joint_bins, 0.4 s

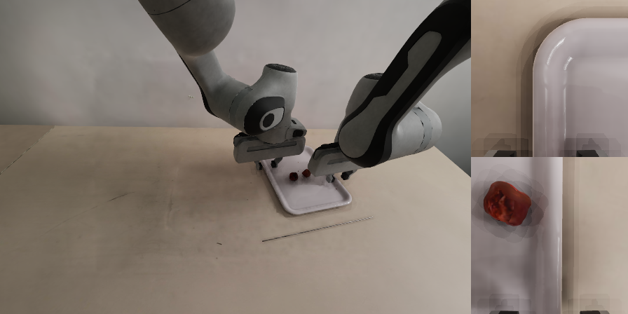R joints -12 33 6 -141 -24 172 50, 447 -308 28, 0 0 -100, 22 -97 0, 34. L joints -29 50 -11 -99 16 148 -17, 501 -113 24, 0 0 -100, 22 -98 0, 34. Camera 12 0 463, 77 -3 -64, -2 -100 2

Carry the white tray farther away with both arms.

130 134 126 130 128 131 130 61 127 132 129 131 128 128 128 58
